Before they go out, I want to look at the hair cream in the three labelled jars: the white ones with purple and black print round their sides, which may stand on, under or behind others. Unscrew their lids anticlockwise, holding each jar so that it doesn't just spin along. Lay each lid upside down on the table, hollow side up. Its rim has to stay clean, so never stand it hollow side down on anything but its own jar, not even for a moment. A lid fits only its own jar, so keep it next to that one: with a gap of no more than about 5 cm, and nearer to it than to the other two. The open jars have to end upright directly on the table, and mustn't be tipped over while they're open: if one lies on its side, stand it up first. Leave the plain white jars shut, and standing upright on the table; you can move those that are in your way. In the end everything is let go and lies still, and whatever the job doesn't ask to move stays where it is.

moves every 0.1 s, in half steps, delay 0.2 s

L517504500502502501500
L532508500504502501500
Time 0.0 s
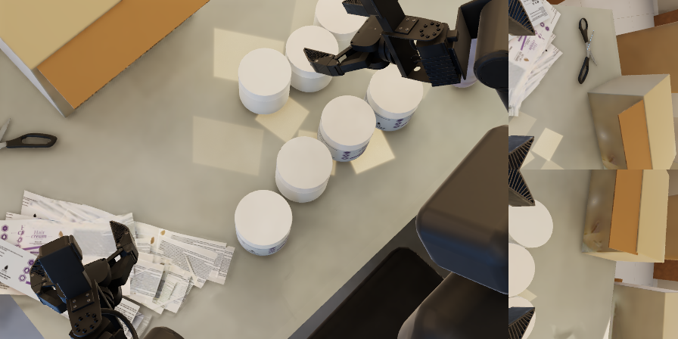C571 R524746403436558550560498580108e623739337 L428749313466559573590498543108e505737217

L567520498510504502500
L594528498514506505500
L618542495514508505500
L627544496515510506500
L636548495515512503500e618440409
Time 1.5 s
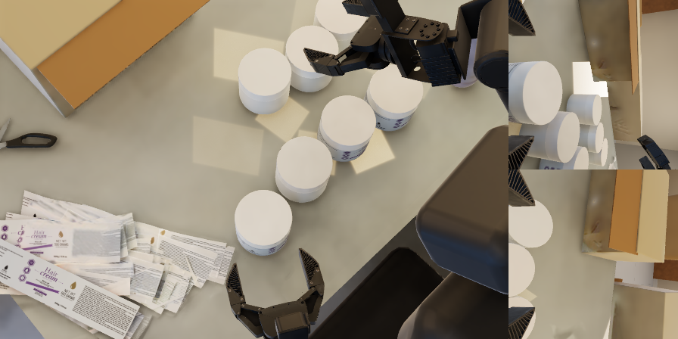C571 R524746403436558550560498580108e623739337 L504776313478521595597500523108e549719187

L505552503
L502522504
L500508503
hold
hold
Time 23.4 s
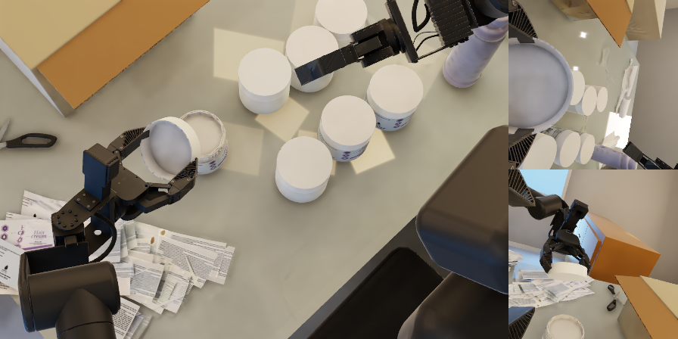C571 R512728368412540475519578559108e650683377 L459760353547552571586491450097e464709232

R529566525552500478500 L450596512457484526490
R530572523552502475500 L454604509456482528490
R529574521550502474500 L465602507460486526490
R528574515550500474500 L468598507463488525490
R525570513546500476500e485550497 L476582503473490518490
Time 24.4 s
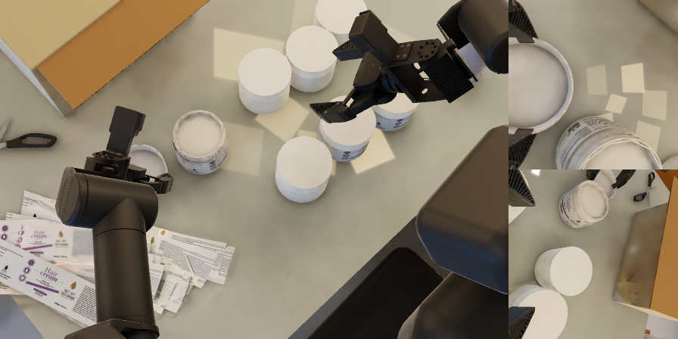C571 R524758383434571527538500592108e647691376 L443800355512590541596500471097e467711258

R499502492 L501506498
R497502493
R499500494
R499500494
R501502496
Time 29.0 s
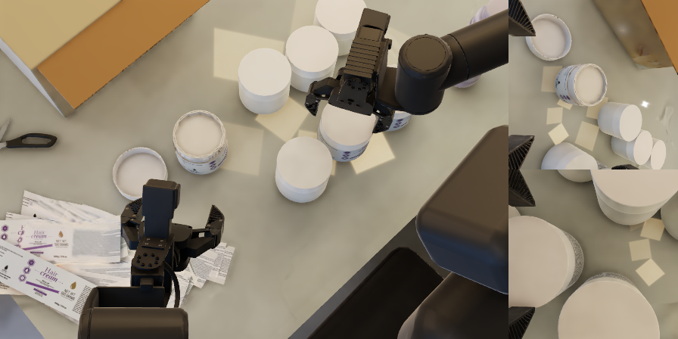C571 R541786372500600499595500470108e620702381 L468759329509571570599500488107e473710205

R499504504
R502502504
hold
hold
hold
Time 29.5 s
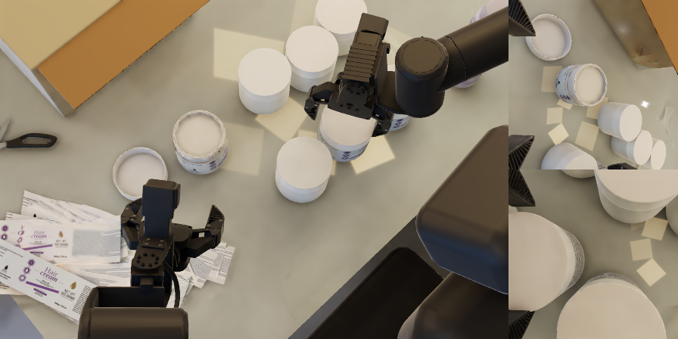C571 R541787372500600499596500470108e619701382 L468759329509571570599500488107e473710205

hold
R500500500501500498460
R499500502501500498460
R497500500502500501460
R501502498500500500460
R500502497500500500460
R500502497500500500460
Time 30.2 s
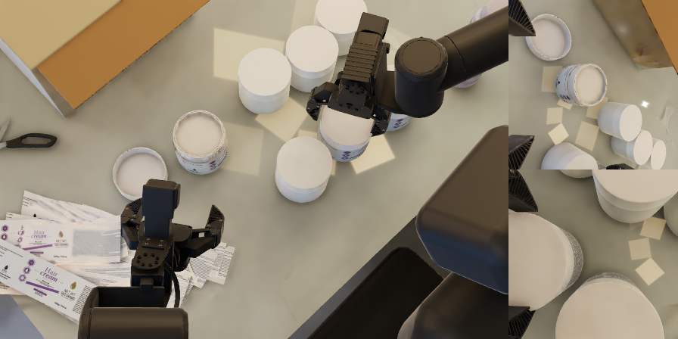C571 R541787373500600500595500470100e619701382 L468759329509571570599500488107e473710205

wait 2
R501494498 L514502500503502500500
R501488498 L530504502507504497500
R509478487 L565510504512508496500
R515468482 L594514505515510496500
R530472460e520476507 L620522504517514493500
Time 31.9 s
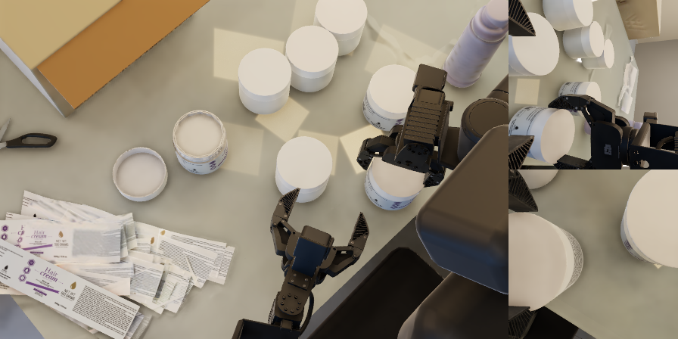C571 R564786347501600500595499470100e628700381 L541767335538530587592500460107e501726198

R498504503 L591558503513510492500
R498504503 L552580502507506497500
R498504503 L527594500
R498504503 L509576501
R498504503e493490507 L504552501
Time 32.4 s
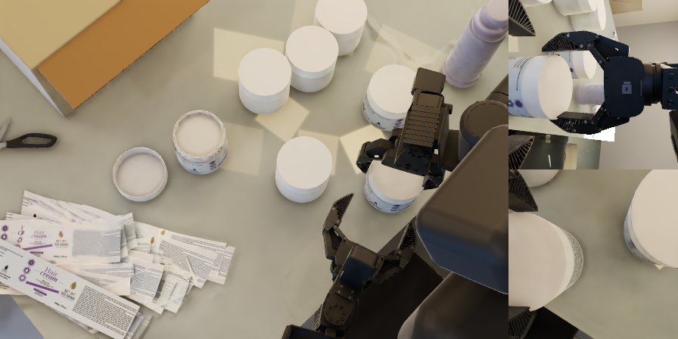C571 R563787347500600500595500470100e627700381 L556784335544521587589500455107e511733203

R500504503e493490507 L502522501
L502508501
L503498502
hold
hold
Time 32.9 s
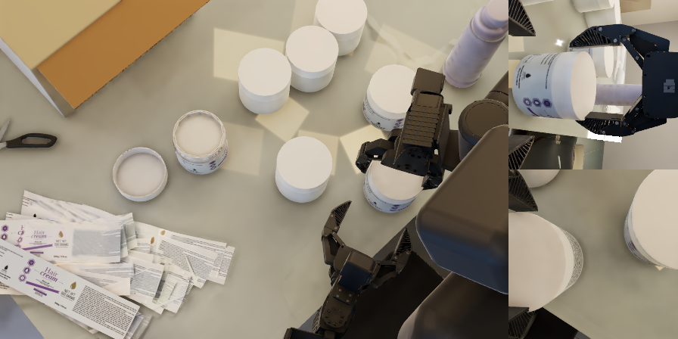C571 R563787347500600500596500470100e626699382 L556789335544521587589500455107e513736206

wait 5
L502502504
L505504511
L511506522
L514510532
L519510543
L522512549
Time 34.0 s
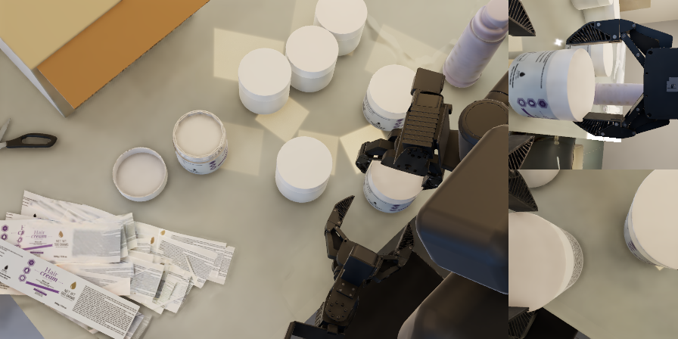C571 R563787347500600500596500470100e626699382 L559790340544521587589500455107e515738210

L524512549
L524512546
L520510538
L514508532
L508508520
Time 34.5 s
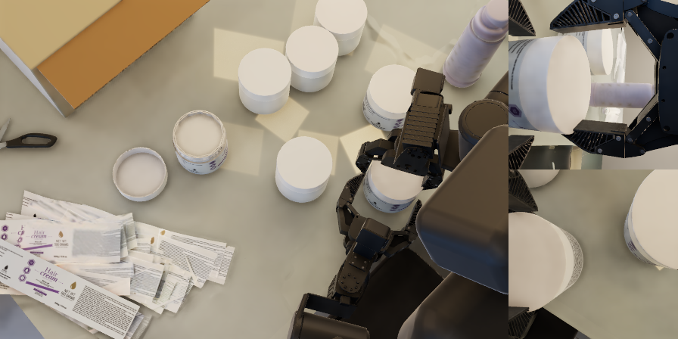C571 R563787347500600500596500470100e626699382 L565792352545521587589500454107e520742220

L504506512
L499504504
hold
hold
hold
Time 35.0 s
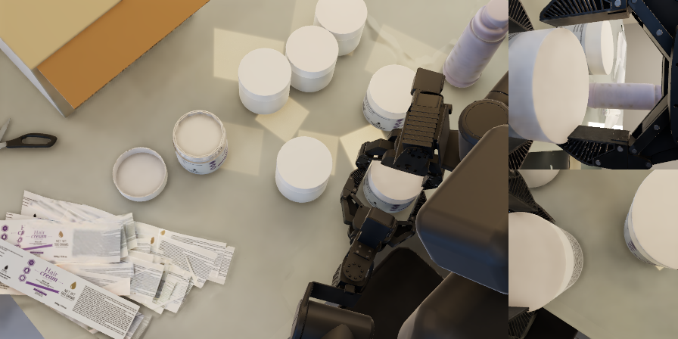C571 R563787347500600500596500470100e626699382 L566793354544521587589500454107e521743224

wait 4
L500500500501500498460
L500500500501500498460
L500500500500500500460
L502500501500500500460
L502500501500500500460
L500500500500500500460
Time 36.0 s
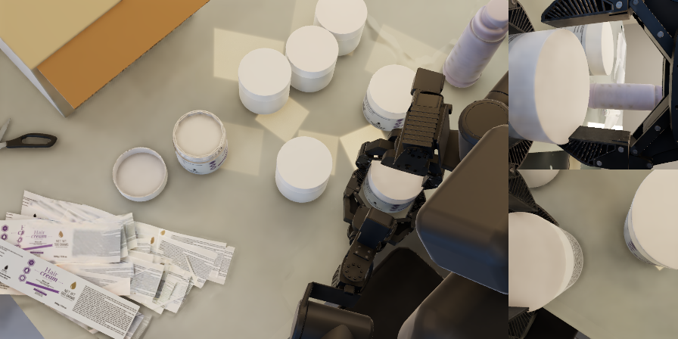C571 R563787347500600500595500470100e627699382 L566793354544521587589500455099e521743224

L500500500
hold
R500502503500492500490 L500500500
R500502503500484500490 L500500500
R500500503500468500490
R502500504501454498490
R502500504501446498490
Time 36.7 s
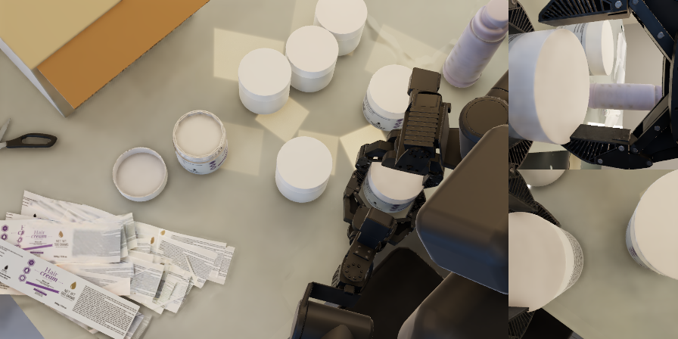C571 R563787347500600500599500488100e628696383 L566793354544521587589500455099e521743224

R502500504500442500490 Le485500504
R502500504502440501490 Le482500505
R502500504502440501490
R502498504500440500490
R502498504501440498490
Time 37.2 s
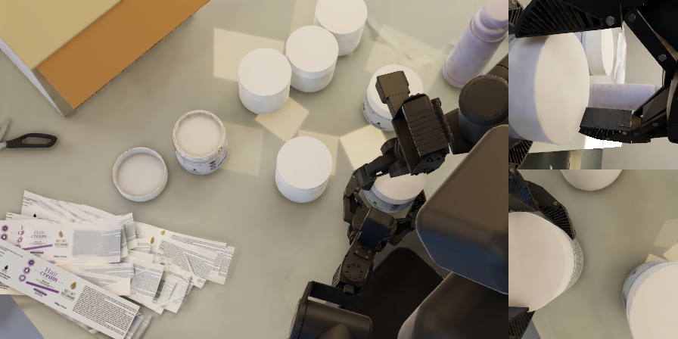C571 R562787347499600500593501537100e630689385 L566793354544521587589500455099e519742224

R500498503501440498490
R498498503500440500490
R497498505500440500490
R497498505502440501490
R497496505502442501490e477498506 Le485500504
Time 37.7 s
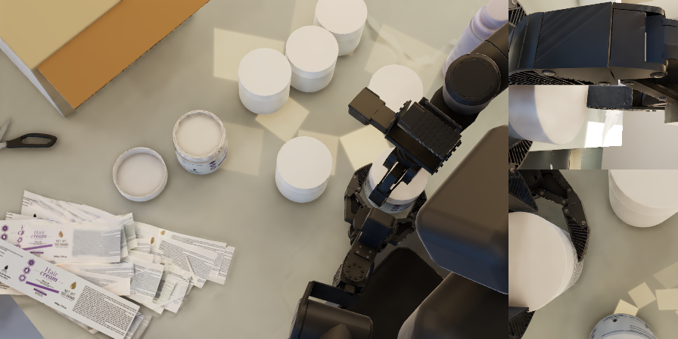C571 R563787347500600499553501585100e625685387 L566793354545521587589500454099e519742225

R499496504503442500490e475500504 Le484500506
R498486503501456498490
R498472503500468500490
R497460505502482501490
R497452505502492501490
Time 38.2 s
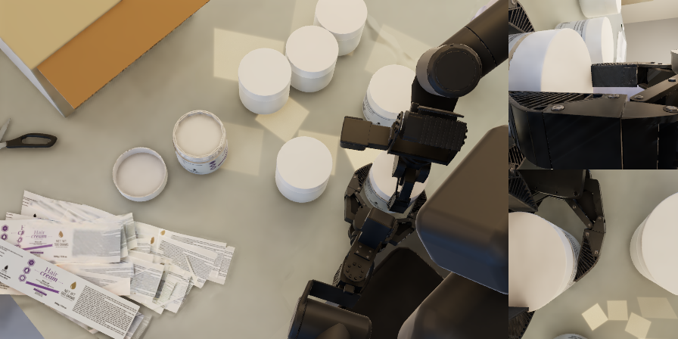C571 R563784347500600499515501599100e621682388 L566793354545521587589500454099e517742225

R497462505
R494474505
R495486504 L506500499
R495492504 L506500499
R496496502 L506500499
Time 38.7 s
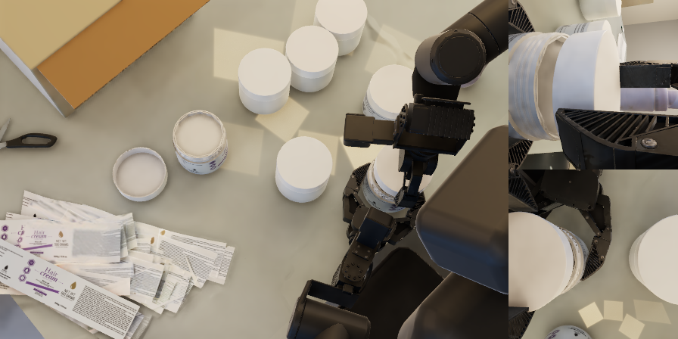C571 R563777347501600499513501599100e621679389 L565793354544521587589500455099e517742225

R496496502 L504500498
R496496502 L504500498
R498496503
R498496503
hold
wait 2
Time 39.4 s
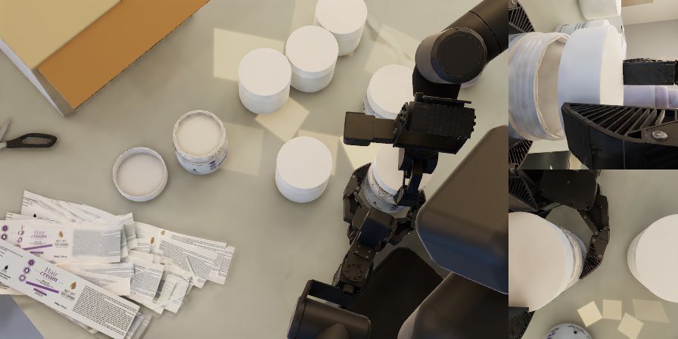C571 R563777347500600500513500599100e622678389 L566793354544521587589500455099e517742225

hold
R500490500493502503490 L500500500500500500514
R500478497487502505490 L500500500500500500509
R494456501473506510490 L495494489500500500508
R490438498460508516490 L488490479500500500505
R469432505455512519490 L474478457
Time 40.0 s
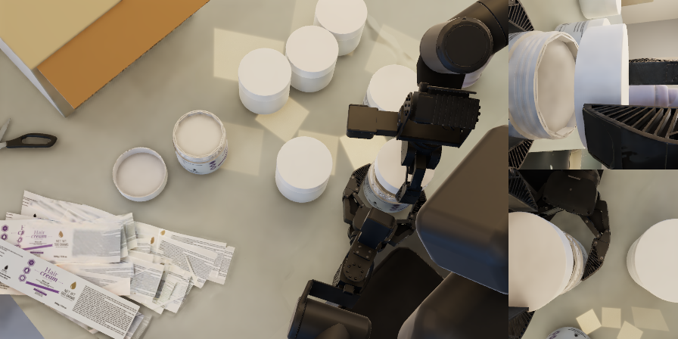C571 R563770344495598482514519597100e628676388 L566792353545521587589500454107e515741221

R457432499450514519490 L461468444
R443438494449514520490 L453444445505500496500
R433446487449512520490 L448424452509502494500
R432450482447512519490 L440404463512502494500
R432452479446512518490 L436392472515502493500
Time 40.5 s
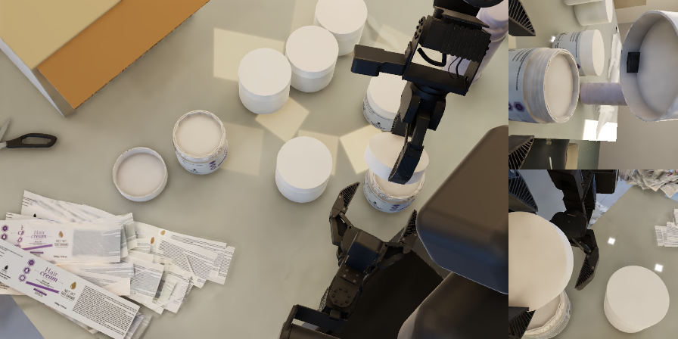C571 R551754341476579443515561578100e635673386 L557781341546517587588499453108e507736211

R433452480446512518490 L425400474516502494500
R433452477446510518490e471542504 L416414470515502493500
R434454476446510518490e466550503 L407426466515502493500
R434454473443510519490 L402430465515502493500
R435456474443510519490 L405424468515502493500
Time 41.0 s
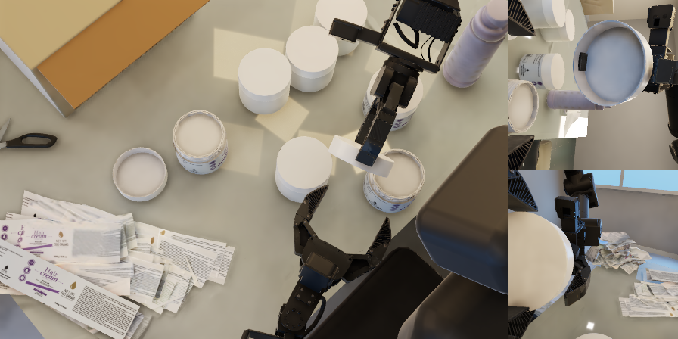C571 R533739334458535416506593536100e629680387 L539757332550501587587499450108e495724200

R434456473446510518490 L410412468515502493500e465452473
R438460473450510516490 L417406471513502495500e468452475
R443462477451508514490 L419408472513502495500
R460474484463506511490 L443424487512502496500
R473488486478504507490e479538488 L463442504510500497500
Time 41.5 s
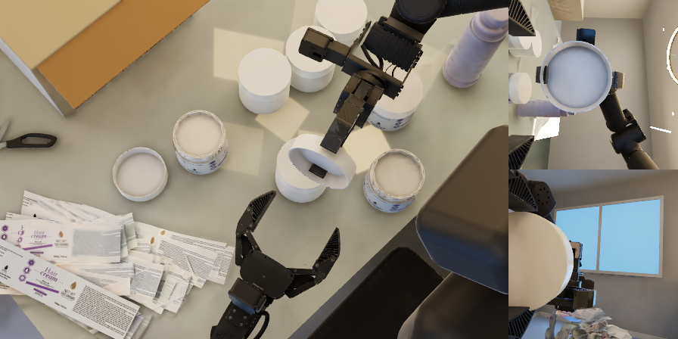C571 R516724327449481416489598485100e619692386 L516733323552486584585499447108e485713194

R486496495490502503490 L485464511506500499500
R497500498 L497482515
L500492510
L499494504
L496498502
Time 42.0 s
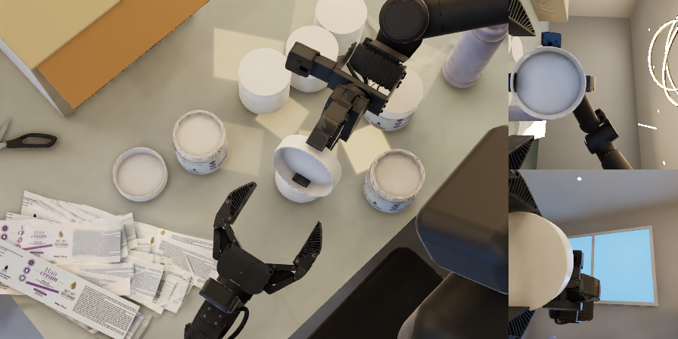C571 R513723326449474418486597478100e615697385 L513727325553483583585500447108e482710194

L496498502
L496498502
L496498502
L498498503
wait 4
L501498506
L505496511
L512492521
L518492527
L523490531
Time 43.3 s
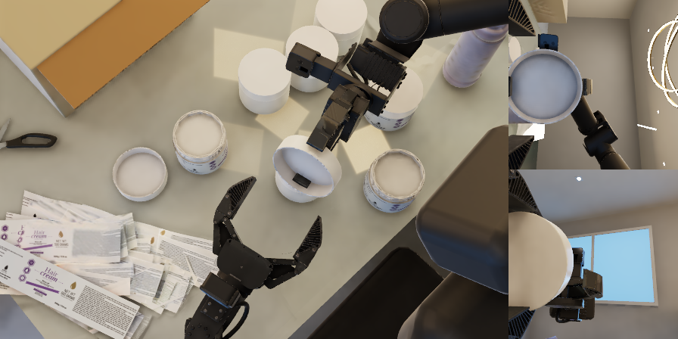C571 R513723326449474418486597478100e615697384 L514726329552483584585500447108e483712196

L523490531
L522492528
L522494525
L517494517
L510496510
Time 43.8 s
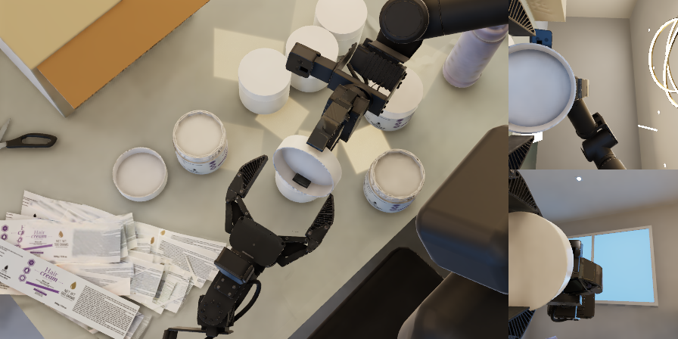C571 R513723326449474418486597478100e615697384 L519724336552483584585500447108e484717200

L507498505
L504500501
L503500500
L503502500
L503502500
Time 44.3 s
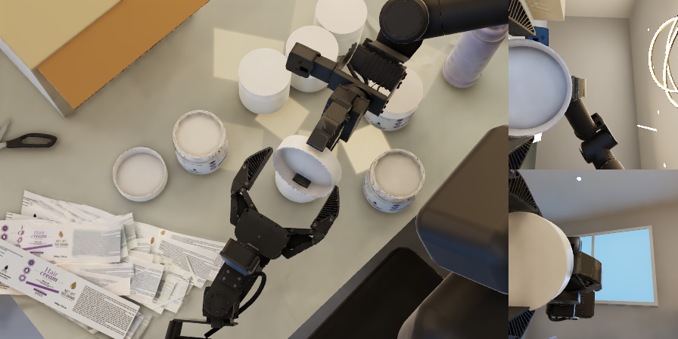C571 R513723326449474418486597478100e615697384 L519723337552483584585500447108e484718201

L504502498
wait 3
L500500500501500498460
L500500500501500498460
L500502500500500500460
L500500500500500500460
L500500500500500500460
L500500500500500500460
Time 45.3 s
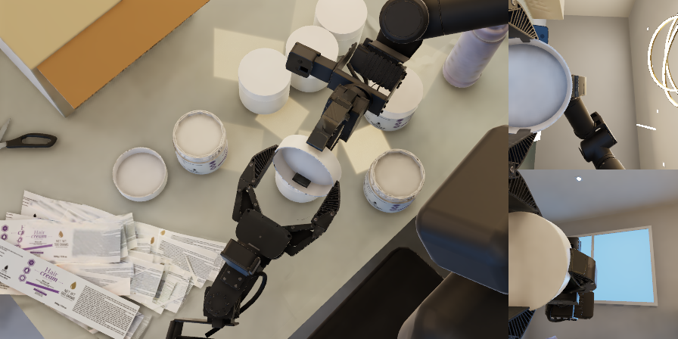C571 R513723326448474418486597478100e615697384 L520723337552482583585500447098e484718201

hold
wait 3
R500500500500500500514
R500500500500500500509
R500500500500500500507
hold
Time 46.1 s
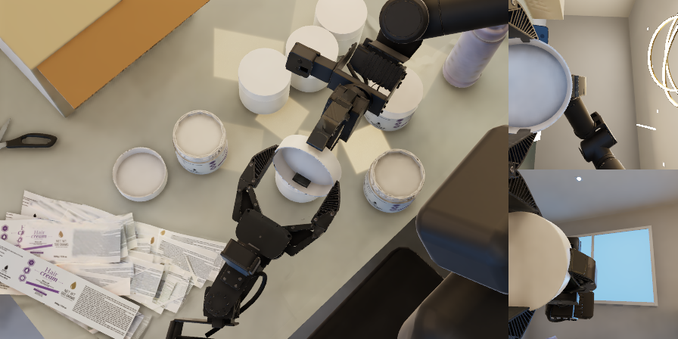C571 R513723326448474418486597478104e615697384 L520723337552482583585500447098e484718201

hold
hold
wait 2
R506502509
R512506518
R520514541504502501500 L496504495498500499490
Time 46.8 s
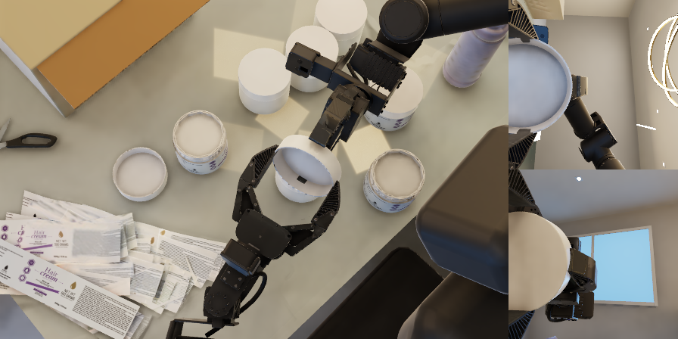C571 R514723326449474418486596478108e616696385 L520723337552482583585500447098e484718201

R530518558508502499500 L494506491497498498490
R530518562523506499500 L498522489487488491490
R525518559538508502500 L504534488479480485490
R520512551548508505500 L519558487462472478490
R518508544557510506500 L529574491448464473490
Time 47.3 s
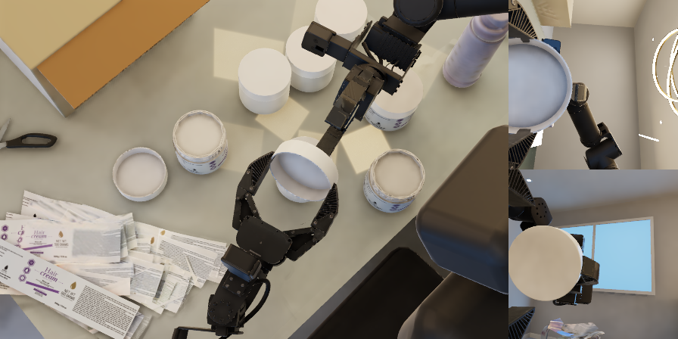C571 R521729338447487416486599494108e622691385 L518728335544487589589491455098e485716197

R517504541560510505500 L542584488441468473490
R517504541558510504500 L545586488438472476490
R517504541557508506500 L544590489433480487490
R517506541560508505500 L547592492430488492490
R516504540560510505500 L543586498435502506490e528590593
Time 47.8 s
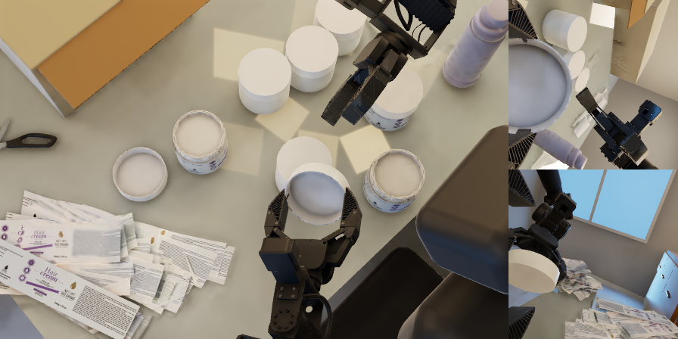C571 R526734350439533428486584552108e639679383 L527757332516544588591459504098e490719200

R517504539557508506500 L542588503438512515490e533598631
R520506538558508504500 L529590508449522528490
R520506538558508504500 L533592509457534533490
R519504535558508504500 L531592505467536536490
R518506537558508504500 L533584506477536536490
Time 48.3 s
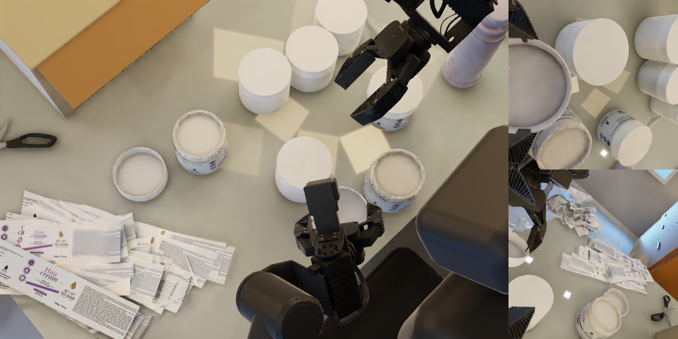C571 R531737362433563461490544589108e652671377 L537784329512585552598483504098e495735224

R517504531554506504500 L522574501486528527490
R516506529549506503500 L516560502494520515490
R513506516535504503500 L503544500497508508490
R511508505519504501500 L503530500
R506504502507502500500 L499516502e484492506
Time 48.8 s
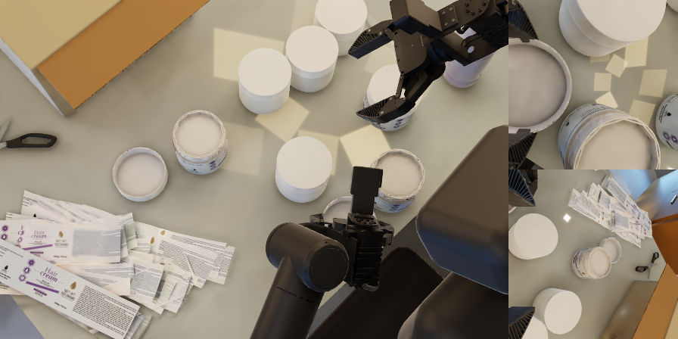C571 R534739370430571494494503600108e659668372 L541799329506590542599500487098e497738239

R504502498 L498510499e483492507
L497504500
L497502500
hold
hold
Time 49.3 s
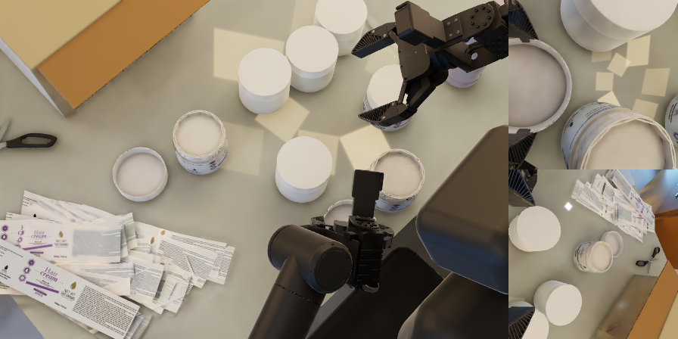C571 R534739370429571496495500600108e660667371 L542801329506590542599500487098e495737240

hold
hold
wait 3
R505508503497508498500 L500500500500500500514
R510514507495514494500 L500500500500500500510
R521528512488528489500 L500490500500500500509
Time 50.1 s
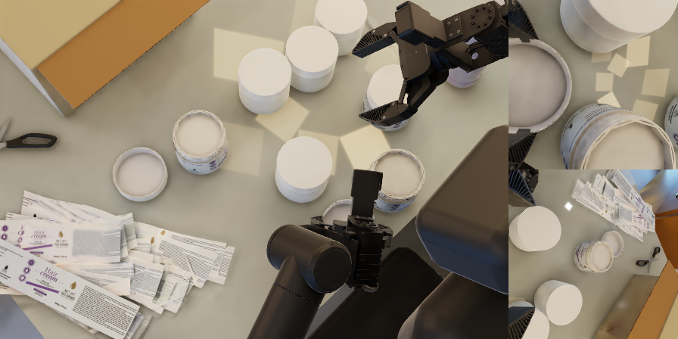C571 R535740371430571498498501600108e660667371 L541801330505590542599500488098e495737240

R529538518483540486500 L501480498500500500505
R538544522481546482500 L498456499
R542542524479550481500 L500438497
R545534527478550482500 L481428496506500499500
R550530530479550481500 L463428494508500499500e448472488
